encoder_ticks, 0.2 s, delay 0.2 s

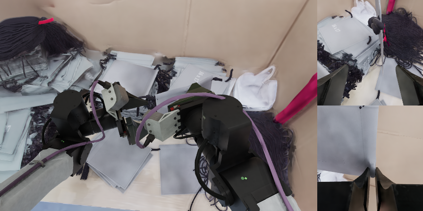R joints 28 76 62 -4 3 -90, 408 -65 308, 87 39 -31, 27 14 95, 9. L joints -6 90 47 37 59 3, 381 46 217, 43 -90 -5, -90 -43 3, 81. Camera 110 -7 705, 52 5 -85, 9 -100 0
2363,2913,2751,2006,2086,1024,9,1982,3068,2578,2473,2718,2087,81

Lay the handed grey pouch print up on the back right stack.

2363,2913,2751,2010,2086,1024,0,1983,3068,2585,2474,2719,2087,82
